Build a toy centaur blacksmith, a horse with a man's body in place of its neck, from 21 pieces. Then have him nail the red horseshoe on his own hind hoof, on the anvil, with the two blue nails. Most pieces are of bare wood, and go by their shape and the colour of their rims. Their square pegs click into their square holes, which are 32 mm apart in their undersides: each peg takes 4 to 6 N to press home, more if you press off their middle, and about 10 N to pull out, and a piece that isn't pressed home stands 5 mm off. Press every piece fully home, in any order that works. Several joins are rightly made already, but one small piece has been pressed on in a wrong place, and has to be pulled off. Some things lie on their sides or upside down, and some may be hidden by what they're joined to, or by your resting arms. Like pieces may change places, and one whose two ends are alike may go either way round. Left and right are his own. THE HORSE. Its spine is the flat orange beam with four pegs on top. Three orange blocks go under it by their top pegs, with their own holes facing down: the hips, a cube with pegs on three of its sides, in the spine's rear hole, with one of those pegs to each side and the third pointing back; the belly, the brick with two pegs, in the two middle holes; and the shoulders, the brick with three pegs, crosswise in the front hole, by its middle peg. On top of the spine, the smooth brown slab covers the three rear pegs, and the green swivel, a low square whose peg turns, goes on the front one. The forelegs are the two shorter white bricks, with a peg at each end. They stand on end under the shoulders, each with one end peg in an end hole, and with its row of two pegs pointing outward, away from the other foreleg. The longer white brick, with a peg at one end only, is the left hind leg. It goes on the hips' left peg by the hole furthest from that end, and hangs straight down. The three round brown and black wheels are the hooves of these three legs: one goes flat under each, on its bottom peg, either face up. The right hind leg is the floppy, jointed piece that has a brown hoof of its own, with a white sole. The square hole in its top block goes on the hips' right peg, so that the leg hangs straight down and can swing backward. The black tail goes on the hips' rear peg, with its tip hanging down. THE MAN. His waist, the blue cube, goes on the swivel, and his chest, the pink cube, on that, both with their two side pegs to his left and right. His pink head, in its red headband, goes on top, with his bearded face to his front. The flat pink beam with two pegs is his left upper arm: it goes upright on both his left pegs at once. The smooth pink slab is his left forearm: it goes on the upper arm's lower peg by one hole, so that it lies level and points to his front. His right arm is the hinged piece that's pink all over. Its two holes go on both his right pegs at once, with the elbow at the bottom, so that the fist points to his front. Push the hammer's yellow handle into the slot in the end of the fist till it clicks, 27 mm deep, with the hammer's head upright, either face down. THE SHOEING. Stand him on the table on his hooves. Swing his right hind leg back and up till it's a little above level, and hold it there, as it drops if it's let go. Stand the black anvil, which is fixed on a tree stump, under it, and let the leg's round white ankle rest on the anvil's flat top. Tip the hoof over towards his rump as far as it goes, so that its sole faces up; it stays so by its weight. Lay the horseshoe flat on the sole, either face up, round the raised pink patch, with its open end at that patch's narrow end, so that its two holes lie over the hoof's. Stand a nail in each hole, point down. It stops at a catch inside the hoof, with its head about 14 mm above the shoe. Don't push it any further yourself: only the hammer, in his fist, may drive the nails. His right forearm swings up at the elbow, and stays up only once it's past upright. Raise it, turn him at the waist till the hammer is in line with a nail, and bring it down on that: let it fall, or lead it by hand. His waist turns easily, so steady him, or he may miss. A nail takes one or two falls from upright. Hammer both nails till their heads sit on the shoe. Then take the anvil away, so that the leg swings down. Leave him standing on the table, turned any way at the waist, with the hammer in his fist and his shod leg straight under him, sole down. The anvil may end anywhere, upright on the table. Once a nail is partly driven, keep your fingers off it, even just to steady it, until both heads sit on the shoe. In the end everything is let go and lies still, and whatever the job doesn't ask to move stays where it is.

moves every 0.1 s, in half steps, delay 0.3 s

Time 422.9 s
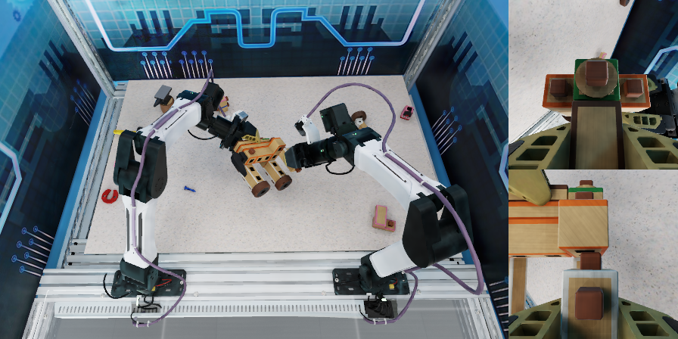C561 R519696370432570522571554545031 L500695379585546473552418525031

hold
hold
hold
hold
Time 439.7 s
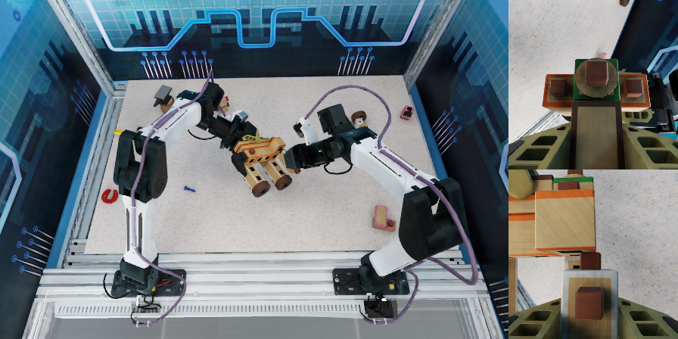C561 R519700370433572519571556543031 L500695379585546474552418524031

R496492505 L502498496
R496490505 L502498496
R498492504 L502498496
R496492505 L502498496
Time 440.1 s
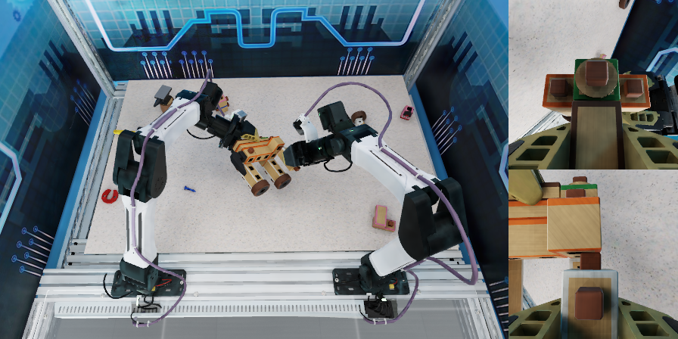C561 R519698371432571520571555543031 L499695380585546474552418525031

R496492505 L502500496
R498492504
R498492504
R498492504
R498492504
R496492505
R496492505
R498492504
R498492504
R500492500
R503492493
R507492488
R509494485
R512494478
R512494478
R510496482
R507502486 L498496504
R507506486 L498496504
R507506486 L498496504
R507506486 L498496504
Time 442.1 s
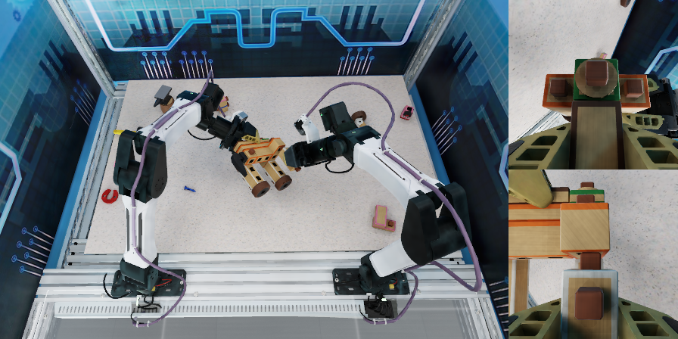C561 R519696370432570521571555544031 L500695379585546474552418525031

R507506486 L498496504
R507506486 L498496504
R506506487 L498496504
R503504491 L496496505
R504504495 L496496505
R502504496 L496496505
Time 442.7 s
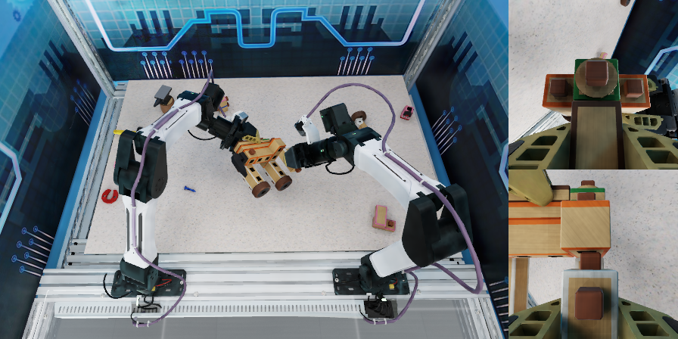C561 R519697369432570521570555545031 L500695379585546473552418525031

R504504495 L496496505
R504504495 L496496505
R504504495 L496496505
R504504495 L496496505
R504504495 L498496504
R502504496 L499496503
R501502497 L499496503
L499496503
L499496503
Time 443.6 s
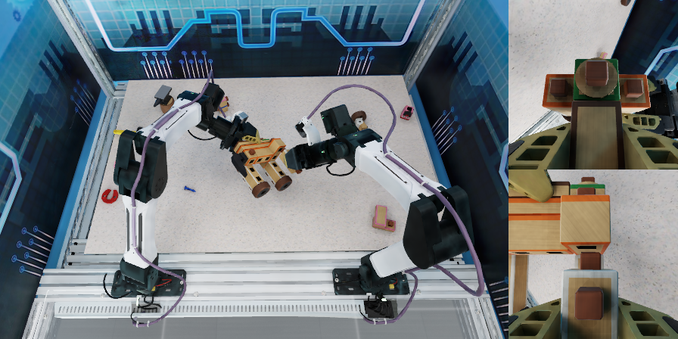C561 R519697369432570521570555545031 L500695379585546473552418525031

L499496503
L499496503
L499496503
L501496502
L501496502
L501496502
R498502501 L499496503
R498502501 L499496503
R497502502 L501496502
R497502502 L501496502
R497504502 L501496502
R497502502 L499496503
R497502502 L499496503
R497502502 L501496502
R497502502 L501496502
R497502502 L501496502
R497502502 L499496503
R498502504 L499496503
R499502503 L501496502
R499502503 L501496502
R499502503 L501496502
R499502503 L501496502
R499502503 L499496503
R499502503 L499496503
R499502503 L501496502
R499502503 L501496502
R499502503 L501496502
R499502503 L499496503
R499502503 L499496503
R499502503 L501496502
L501496502
L501496502
L499496503
L499496503
L501496502
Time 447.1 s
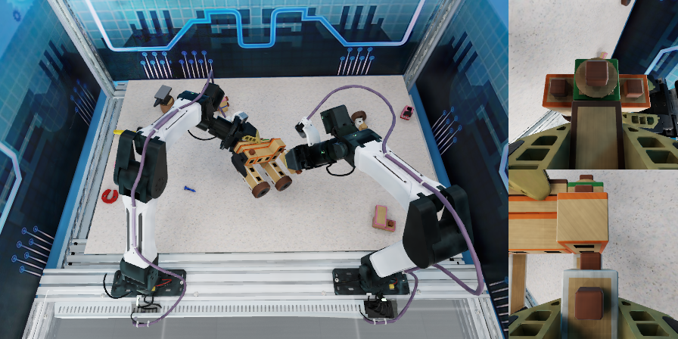C561 R520698369432570521570555545031 L500695379585546473552418525031

R498498501 L501496502
L501496502
R498498501 L499496503
R499498503 L499496503
R499498503 L501496502
L501496502
R499498503 L501496502
R499496503 L499496503
R499498503 L499496503
R498498501 L501496502
L501496502
L501496502
L499496503
L499496503
L501496502
L501496502
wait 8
R500498500
hold
R498498501
hold
hold
hold
R502498503
hold
hold
hold
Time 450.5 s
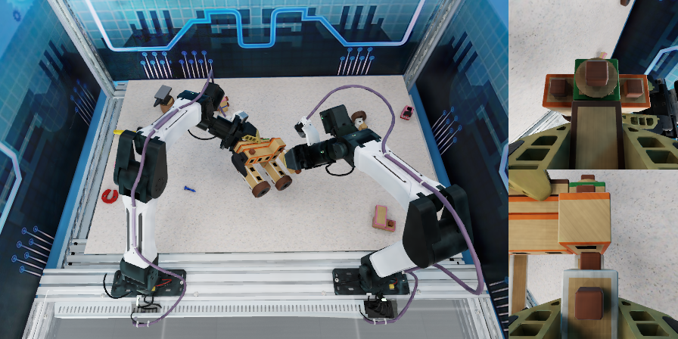C561 R519697369432570521570555545031 L500695379585546473552418525031

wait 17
R498502504
R497500509
R494500513
R493500514
R493498512
R495496510
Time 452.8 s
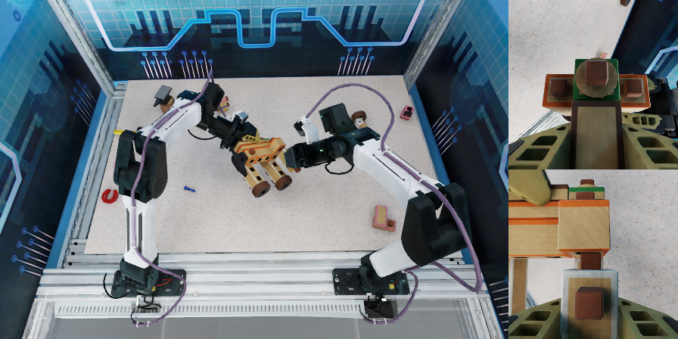C561 R519697370432570521570555544031 L500695379585546474552418525031

R497494507
R497494507
R497494507
R497494507
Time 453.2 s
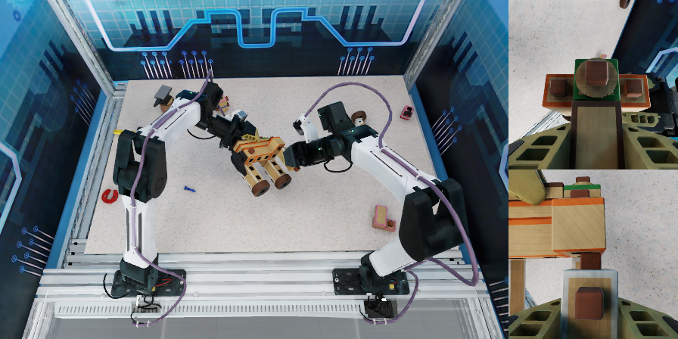C561 R518698371432571520571556544031 L500695380585546474552418525031

R497494507
R497494507
R497494507
R497494507
R497494507
R497494507
R497494507
R497494507
R497494507
R496496505
R496496505
R498496504
R498496504
R498496504
R498496504
R498496504
R498496504
R498496504
R498496504
R500496500
R503496493
R507496488
R508498483
R512498478
R512500478
R510502479
R510506479 L499504498
R510508479 L498504501
R510508479 L498504501
R510508479 L498504501
